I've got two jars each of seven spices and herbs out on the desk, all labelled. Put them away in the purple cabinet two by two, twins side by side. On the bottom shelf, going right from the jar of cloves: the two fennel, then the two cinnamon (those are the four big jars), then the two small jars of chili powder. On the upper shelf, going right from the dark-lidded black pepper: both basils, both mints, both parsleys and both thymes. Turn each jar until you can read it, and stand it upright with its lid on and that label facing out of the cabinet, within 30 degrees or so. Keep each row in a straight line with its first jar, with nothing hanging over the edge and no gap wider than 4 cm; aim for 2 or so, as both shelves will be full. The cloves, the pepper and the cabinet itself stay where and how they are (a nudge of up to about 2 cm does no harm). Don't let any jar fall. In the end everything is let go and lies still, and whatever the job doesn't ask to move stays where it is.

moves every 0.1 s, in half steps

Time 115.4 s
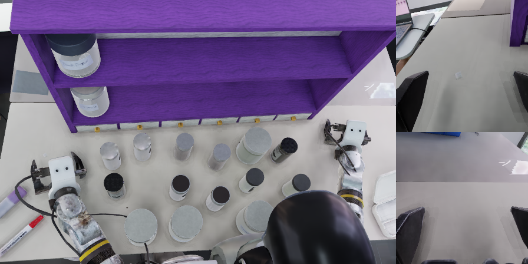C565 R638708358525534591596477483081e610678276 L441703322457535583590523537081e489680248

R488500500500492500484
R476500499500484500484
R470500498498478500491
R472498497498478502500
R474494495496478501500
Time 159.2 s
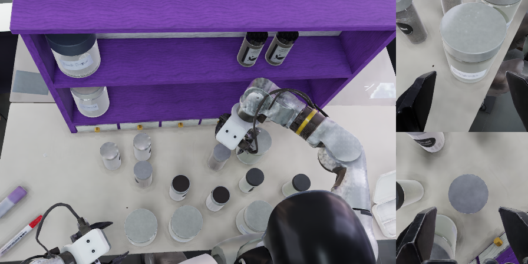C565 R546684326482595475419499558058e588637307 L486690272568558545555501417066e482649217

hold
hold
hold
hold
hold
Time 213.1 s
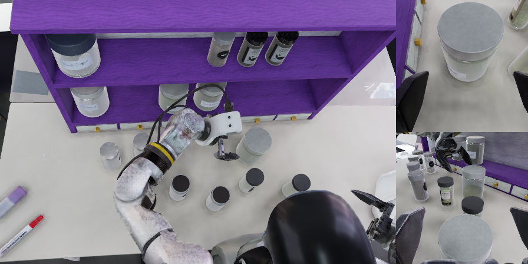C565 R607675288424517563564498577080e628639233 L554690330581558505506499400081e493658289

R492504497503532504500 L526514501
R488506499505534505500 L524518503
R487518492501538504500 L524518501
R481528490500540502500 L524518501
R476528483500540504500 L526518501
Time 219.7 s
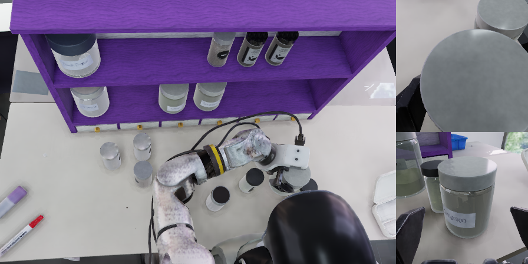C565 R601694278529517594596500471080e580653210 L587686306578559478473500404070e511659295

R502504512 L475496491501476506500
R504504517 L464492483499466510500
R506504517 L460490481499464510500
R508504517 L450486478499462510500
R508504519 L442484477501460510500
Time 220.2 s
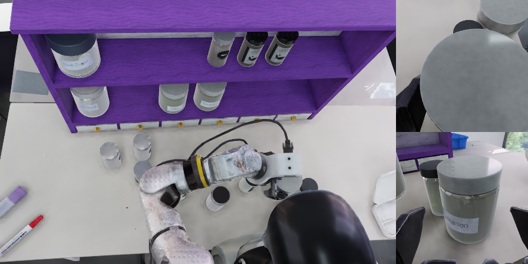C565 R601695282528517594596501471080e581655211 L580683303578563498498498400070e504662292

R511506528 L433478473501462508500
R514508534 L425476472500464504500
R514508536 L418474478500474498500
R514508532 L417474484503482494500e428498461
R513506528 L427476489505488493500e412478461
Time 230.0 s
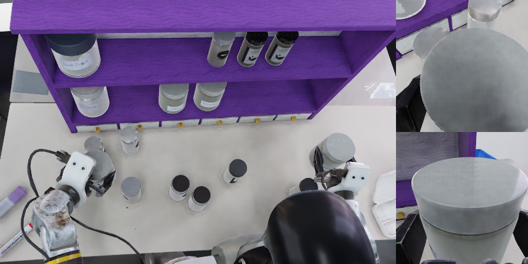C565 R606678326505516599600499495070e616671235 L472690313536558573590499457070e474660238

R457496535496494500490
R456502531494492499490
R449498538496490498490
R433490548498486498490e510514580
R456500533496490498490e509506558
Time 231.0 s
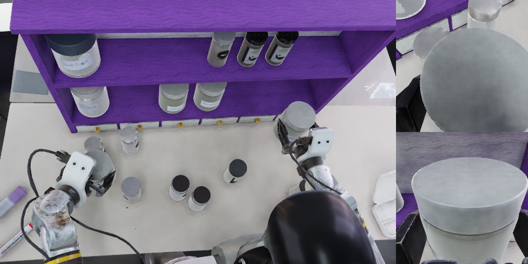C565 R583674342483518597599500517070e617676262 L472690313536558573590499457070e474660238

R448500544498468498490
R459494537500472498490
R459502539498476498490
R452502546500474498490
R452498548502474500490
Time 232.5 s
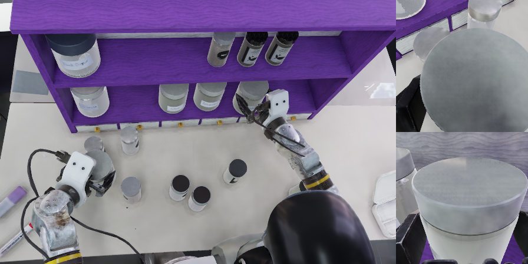C565 R559682365458521588590500543070e603676285 L472690313536558573590499457070e474660238

R485488522
R485488520
R490492517504498500490
R488496515
R488500517
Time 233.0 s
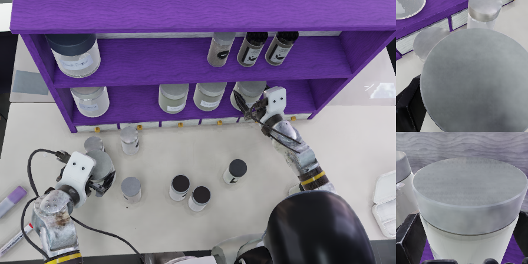C565 R558683367457518589590500543070e601676287 L472690313536558573590499457070e474660238

R488502515
R491502509
R493500505
R493500505
R493500505
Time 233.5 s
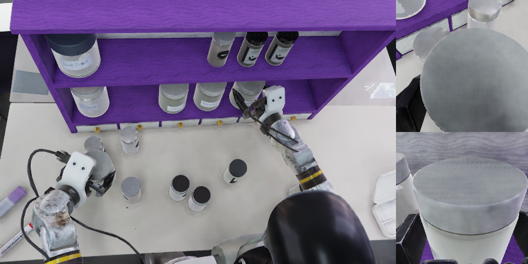C565 R557683368457517589590500543070e600676287 L472690313536558573590499457070e474660238

R493500505
R494500503
R496500501
hold
hold
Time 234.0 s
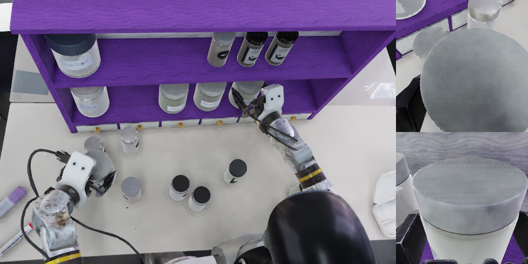C565 R557683369457518589590499544070e600675288 L472690313536558573590499457070e474660238

hold
R498500498500498498514
R500500498500498500512
R500500498500500500510
R504494500
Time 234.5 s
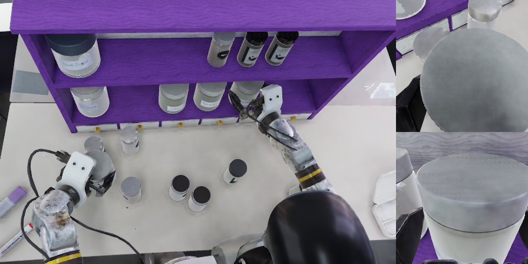C565 R556683368456519588589499545080e600675288 L472690313536558573590499457070e474660238

R506494497
R507496493
R509496489
R511498489
R512498485500500500500
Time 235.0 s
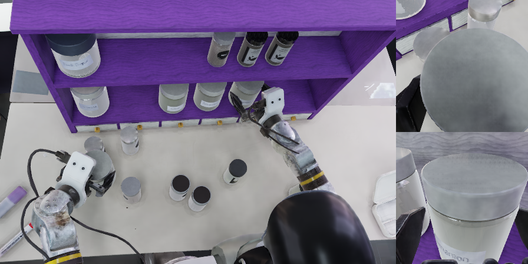C565 R557683366456518588589499545080e601676286 L472690313536558573590499457070e474660238

R512498483
R512496481
R512496481500498500500
R515496478
R517496474500498500500
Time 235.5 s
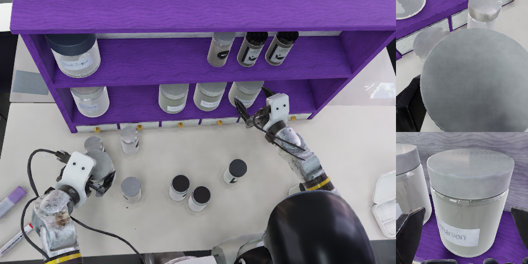C565 R560683362455519587589498546080e605677282 L472690313536558573590499457070e474660238

R521494458498494500500
R527492449498492500500
R526490435500484502500
R523488426501478504500
R523486426502476502500
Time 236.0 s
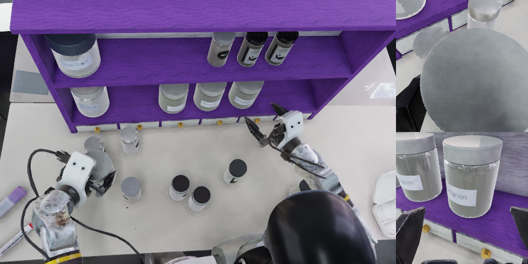C565 R566684349447521582584498554080e614676272 L472690313536558573590499457070e474660238

R503482426507468507500
R487488424509462509500
R480488421511468509500
R480490421511478507500
R478488419511482507500
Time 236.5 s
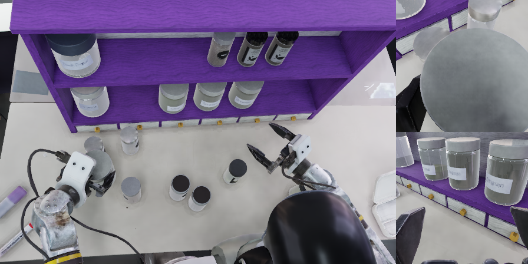C565 R563682331429514570570500571080e620674261 L472690313536558573590499457070e474660238

R484490448509490505500
R486500448506494503500
R489514440
R491534430498498500500
R490540436498496498500
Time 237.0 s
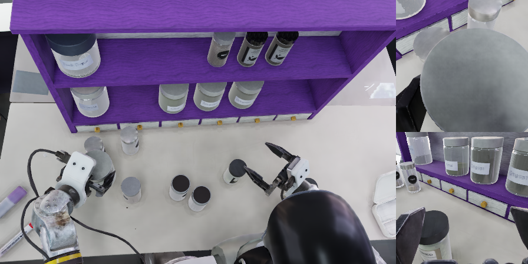C565 R561685319426511567567499574080e620673251 L472690313536558573590499457070e474660238

R493530457
R496534465496494498500
R498538469496492498500
R500542468494492497500
R500538472494494497500
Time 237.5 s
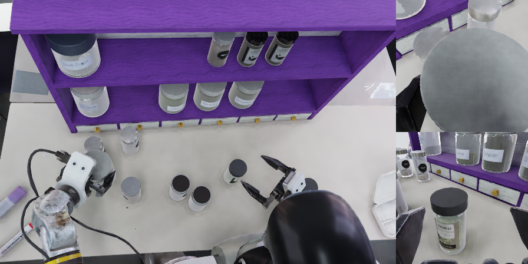C565 R560691313424512564564498577080e619673247 L472690313536558573590499457070e474660238

R501532476494494499500
R501528478494496499500
R501524478496496500500
R501522480
R501524480494496499500
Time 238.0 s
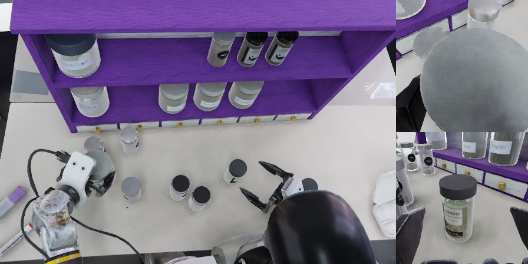C565 R560694310422513561561497579080e619674246 L472690313536558573590499457070e474660238

R501524480494496499500
R500520482494498499500
R502514486
R501510488
R501510490
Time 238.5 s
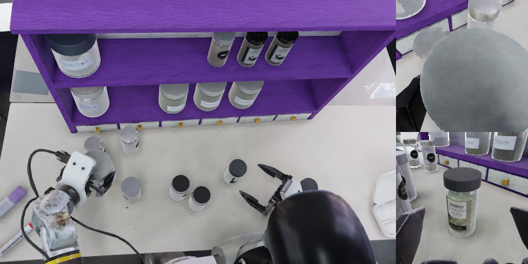C565 R560696309421513560560497580080e618674245 L472690313536558573590499456070e474660238

R501510490
R501510490
R499506492
R500504496
hold
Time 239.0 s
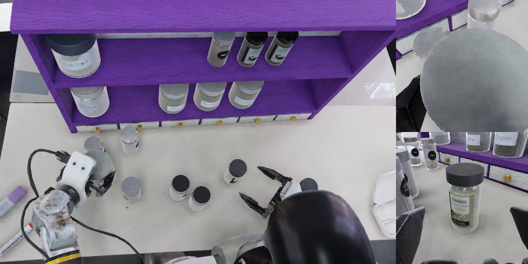C565 R560697308421514560560499580080e618674245 L472690313536558573590499456070e474660238

hold
hold
R494502503500500500484
R489504507500500500484
R476508517500500500491
R469514522
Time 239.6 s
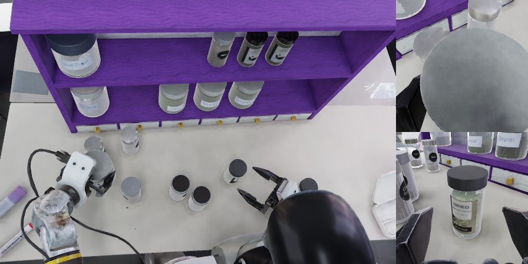C565 R557697309421513559560499580065e617675246 L472690313536558573590499456070e474660238

R469516524
R476516517
R480514514
R484510512
R484508512
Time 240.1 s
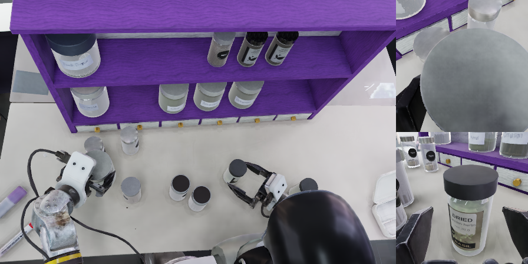C565 R552699313421514559560499580065e613679250 L472690313536558573590499456070e474660238

R487508510
R487508510
R487506510
R491504507
R496502503
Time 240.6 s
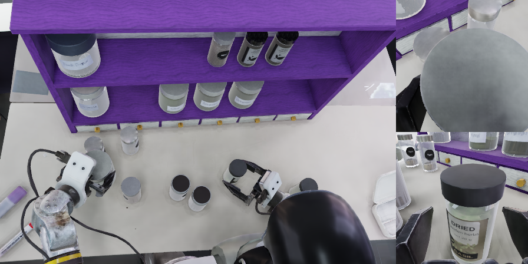C565 R550701315421514559560499580065e612681252 L472690313536558573590499456070e474660238

hold
hold
hold
hold
hold
hold
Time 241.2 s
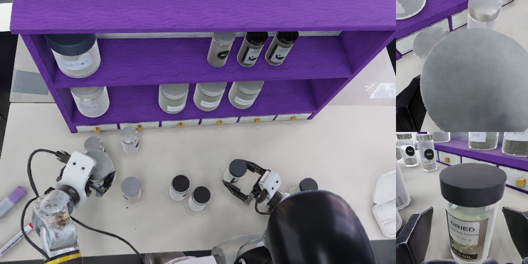C565 R549701315421514559560499580065e611681252 L472690313536558573590499456070e474660238

R498500502500500500460
R498498502500500500460
R500498500500500500460
R500498500500500500461
R498494502500500500461
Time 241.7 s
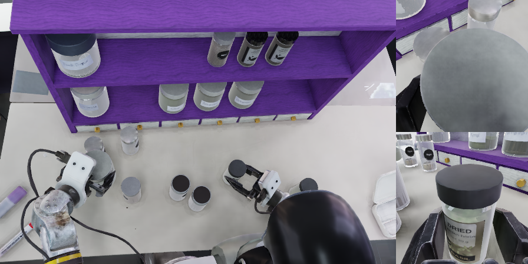C565 R549701315421515559560499580040e611681252 L472690313536558573590499456070e474660238

R496488503500500500461
R495480505
R493474507
R493464511
R492456517
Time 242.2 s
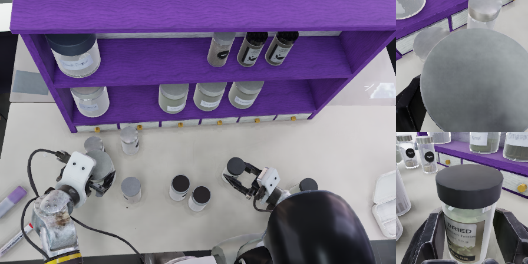C565 R548698316421516559559499580040e612681254 L472690313536558573590499456070e474660238

R485440522
R478424528502498502490
R467402534502496502490
R459388539500496502490
R449386540
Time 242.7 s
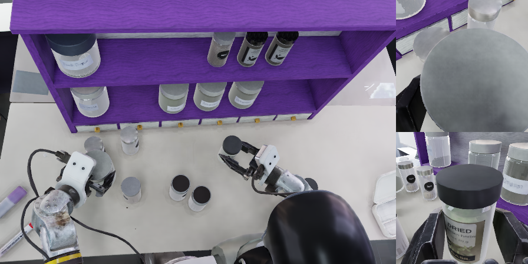C565 R541679324419515557558497582040e610680267 L472690313536558573590499456070e474660238

R443390539498498502490
R437396534496502501490
R437402534496508501490
R438406530496514500490
R441410533496520498490
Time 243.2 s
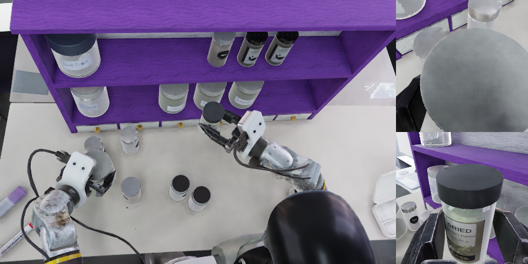C565 R525654331421513560560498580040e592674290 L472690313536558573590499456070e474660238

R443412535494528497490
R441410535494532499490
R441420535496534500490
R445430539496534498490
R470464532496526498490
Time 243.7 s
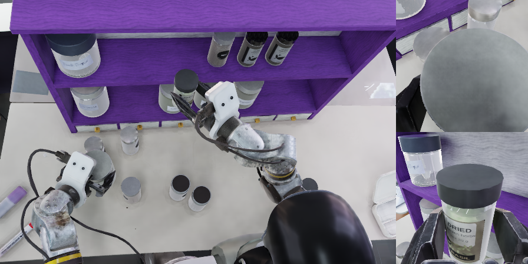C565 R510636336434514574574498567040e568660299 L472690313536558573590499456070e474660238

R493486523498516498490
R504496513500508502490
R500490504
R500490502
R498488502
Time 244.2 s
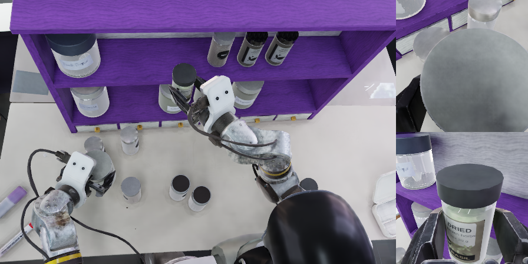C565 R510636338438516577578498563040e566658299 L472690313536558573590499456070e474660238

R498490500
R498492500
hold
hold
hold
